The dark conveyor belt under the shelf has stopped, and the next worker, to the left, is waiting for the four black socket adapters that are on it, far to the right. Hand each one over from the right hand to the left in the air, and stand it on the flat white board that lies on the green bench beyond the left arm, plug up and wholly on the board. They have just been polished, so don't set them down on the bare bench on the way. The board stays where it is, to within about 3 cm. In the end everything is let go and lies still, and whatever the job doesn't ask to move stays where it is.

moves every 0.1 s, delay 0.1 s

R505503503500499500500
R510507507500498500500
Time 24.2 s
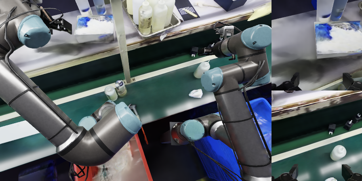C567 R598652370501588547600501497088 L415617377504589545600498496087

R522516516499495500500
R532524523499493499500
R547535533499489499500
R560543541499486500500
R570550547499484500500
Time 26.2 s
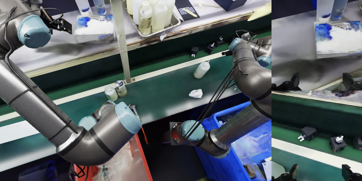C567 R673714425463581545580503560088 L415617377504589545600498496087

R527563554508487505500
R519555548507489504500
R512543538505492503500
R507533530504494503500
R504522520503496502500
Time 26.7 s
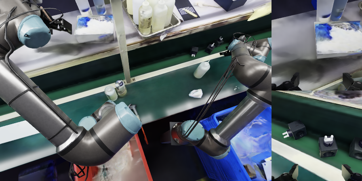C567 R680731440454576546572502570088 L415617377504589545600498496087

R502513512502498501500
R501507507
R500504503
R500502502
hold
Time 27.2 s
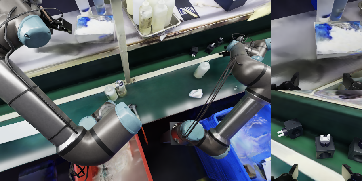C567 R680734442452575546571501571088 L415617377504589545600498496087

hold
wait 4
R500503503500499500500
R500507507501498501500
R497517516502496501500
R494526523503495502500
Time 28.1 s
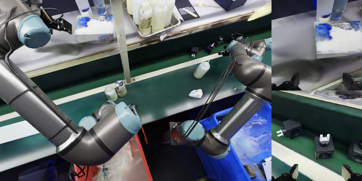C567 R680736444451574546569501572088 L415617377504589545600498496087

R489531529503495502500
R484533533503495502500
R480530532502496501500
R477527530501497501500
R478522525
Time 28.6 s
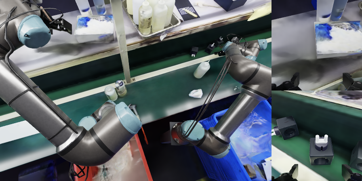C567 R676744453448572546566500575088 L415617377504589545600498496087

R480517521
R484514516
R487511512
R492508508
R495505504
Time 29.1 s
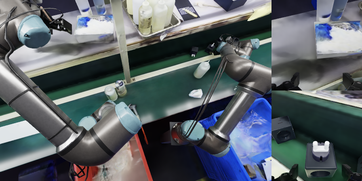C567 R671749458447572545565500576088 L415617377504589545600498496087

R498502502500500500460
R499500501500500500460
R500499500500500500460
hold
R500499500500500500460
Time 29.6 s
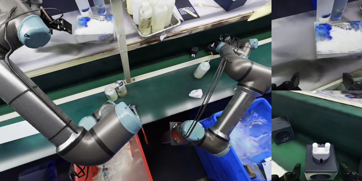C567 R670749459447572545565500576064 L415617377504589545600498496087

R500499500500500500460
R500499500500500500460
R500499500500500500460
R501495498500500500460
R503490497
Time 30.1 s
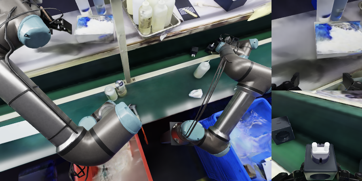C567 R670749459447572545565501576059 L415617377504589545600498496087

R504479490
R505469484
R498454474500499499490
R491443467500498499490
R479430459500496499490
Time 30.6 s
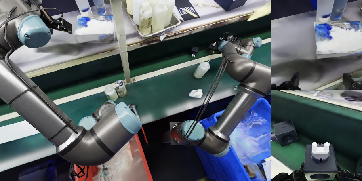C567 R670740454447572545565500576059 L415617377504589545600498496087

R469422453500495499490
R458417449500494499490
R450416446499494499490
R441419444499493499490 L503501498500502500500
R436423442499493499490 L505502497500504499500
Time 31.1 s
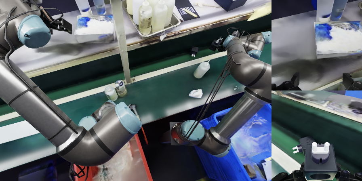C567 R659716440446573542561500579059 L415617377504589545600498496087

R428432440499492499490 L512506493501508498500
R423439438499492499490 L518509490501512497500
R417450436500491499490 L527513484502519496500
R413458435500491499490 L535516480503524495500
R410468434500491499490 L543520475504529494500
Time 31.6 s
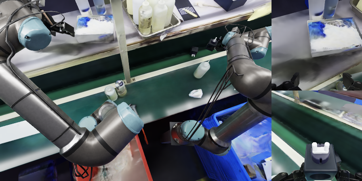C567 R637697422443574537554500584059 L420619374512589545599495484087

R407475433500491499490 L550523472505533493500
R406481433499491499490 L555525469506536492500
R405485433499491499490 L558526467506538491500
R405489433500490499490 L559527466507538490500
R404490432500490499490 L560528465508539490500
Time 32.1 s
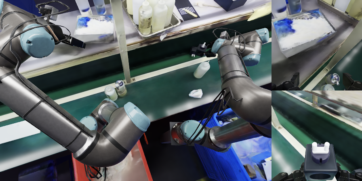C567 R609690403441574531546500589059 L435627365534585541586490450087

R405491432500490499490 L560529465509538490500
R405491432500490499490 L560529464509538489500
R406491431500489499490 L560530464509538489500
R406490431500489500490 L560530463510538489500
R407490430500488500490 L563532462510538488500
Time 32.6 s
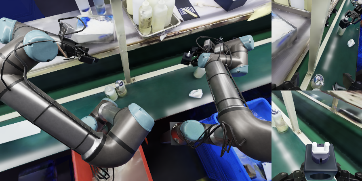C567 R580686382438575524536500593059 L453636354557577529558488419087

R407490429500488501490 L565534461511538488500
R408490428501487501490 L569538461511537488500
R409490427501487501490 L573542461511536488500
R410491426501486502490 L575545463510532489500
R411491426500486502490 L575547465509529490500
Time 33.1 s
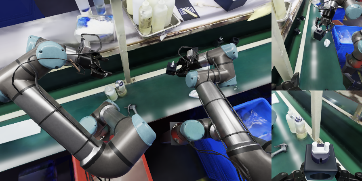C567 R552683361435574516523499597059 L474647343574566511521493403087

R415492429500486502490 L570545470507523491500
R420492432500487503490 L565543475506519493500
R430493439500488503490 L556538480505514495500
R440494447500490503490 L548533485503510496500
R453495458500492502490 L537525490502507497500
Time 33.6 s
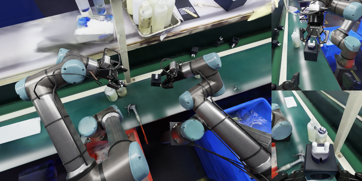C567 R527680341432573507510500600059 L493659336580560499500499400087

R464496467500494502490 L528518493501504498500
R477498479500496501490 L518512496
R486499487 L511507497
R493500493 L506504499
R497500497 L503502499
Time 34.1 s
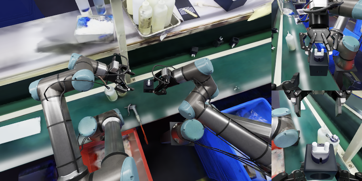C567 R519679333431572503504500600059 L500664334581559497497500400087

R499501499
R499501499
hold
hold
hold
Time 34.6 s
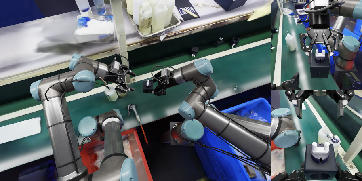C567 R518679333431572503504500600059 L500664334581559497496500400087

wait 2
L503502500
L507505500
L516511499
L524517498501501500500
L529521498
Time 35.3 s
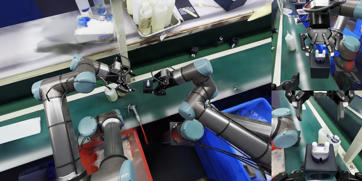C567 R518679333431572503504500600059 L502666334581559497496500400087

L532522497
L530521497
L528519497
L524516498
L520514499
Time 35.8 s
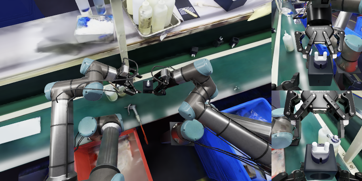C567 R518679333431572503504500600059 L511672333581559497496501400087

L515511499
L512509499
L507506500
L504504500
L502502500500500500460
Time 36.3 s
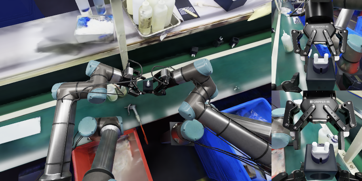C567 R518679333431572503504500600059 L515675333581559497496501400087

L501501500500500500460
L500500500500500500460
hold
L500500500499500500460
L500500500499500500460
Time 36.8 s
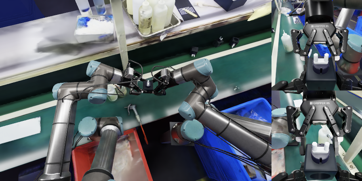C567 R518679333431572503504500600059 L515675333581559497496501400058

L500500500499500500460
L500500500500500500460
L500499500500500500460
hold
hold
R500500501500500500530
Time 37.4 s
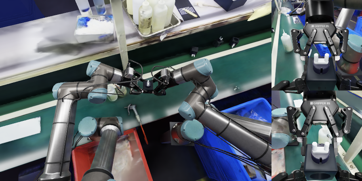C567 R518679333431572503504500600059 L515675333581559497496500400058

R500500501500500500530
R505495500500500500530
R509491500500500500530
R521482501500500500529 L497499500
R532474502499501499514 L494497501
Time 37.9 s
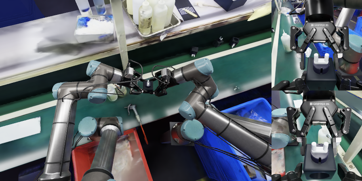C567 R520678333430572503504499600088 L515675333581559496496500400058

R550469510499504499500 L485495503499498501490
R564468518499507498500 L477493504497496502490
R577471528500511497500 L460492507494492504490
R586475536500515497500 L445491510491489505490
R591482542500517497500 L425492513487484507490
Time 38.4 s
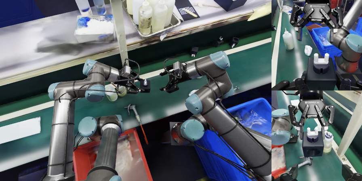C567 R537669339432573508511499599088 L508674334580560498500496400058

R594487546500518497500 L410492515484479508490
R594493549500519498500 L399494516482475509490
R595497551500519498500 L392496515481472510490
R594504553500519498500 L389499513481469510490
R593509554500519499500 L386502511481467510490
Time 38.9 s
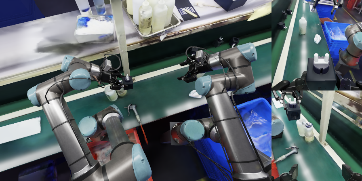C567 R564666354437575521530498595088 L479672340573568505525480405058

R592516555499518499500 L385507508481464510490
R591521556499518499500 L384511505482462511490
R590525556499517499500 L385516501484459511490
R589529557499517499500 L385520497485458511490
R588531557499516500500 L387524492488456511490
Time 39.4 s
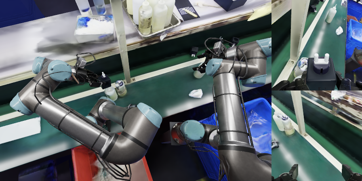C567 R591671371443576532547498588088 L445675342561577518561469427058

R587533557499516500500 L389528488489455511490
R587534556499516500500 L391531484491454511490
R586535556500515500500 L392533481493454511490
R586536556500515500500 L392534478494454511490
R586537556500515501500 L392535476495454510490
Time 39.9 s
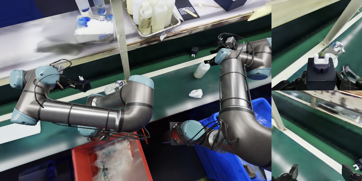C567 R617681388449576540561499579088 L412684339539586534590472466058

R586539555500515501500 L391534475495453510490
R586540554500515501500 L389533475496453510490
R585542554500515501500 L388531475497454510490
R584544553500515501500 L387530476497454510490
R583547554500514501500 L387529476498455511490
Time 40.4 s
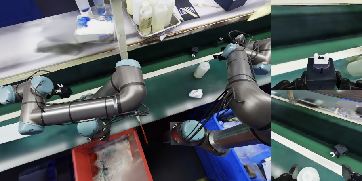C567 R642692405456576548572499569088 L378694332511590542597482514058

R581549554500514501500 L387528476498455511490
R578552556501514501500 L387527476499455511490
R575554558501513501500 L388526477500455511490
R570556561501513501500 L390526477501455512490
R567557563501513501500 L392526477502456512490
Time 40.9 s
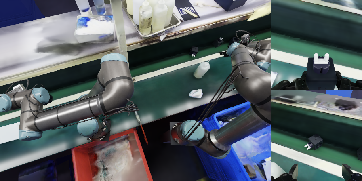C567 R666707422462575554581499558088 L344702324481591538582493557058

R562558566501512501500 L395527476502456512490
R559559567501512502500 L396527476503457513490
R552557565501511502500 L397528476503456513490
R546554563501510502500 L397529476504456514490
R538547555501509501500 L400529477504456515490
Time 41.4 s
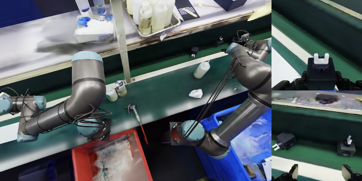C567 R685725444469574560588499547088 L309711316453585523544500590058

R531541548501507501500 L402529477504457516490
R523533538501505501500 L412526480503461515490
R517526530501504501500 L422523483503466514490
R510518520 L439518487503473512490
R506511512 L453514490502479509490
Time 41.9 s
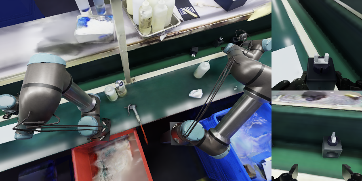C567 R692734455472573562591499542088 L286718311437578505509501600058

R503507506 L469509493501486506490
R501504503 L481505496501492504490
R500503501 L490502498500496502490
R500502500 L495500499
L497500499
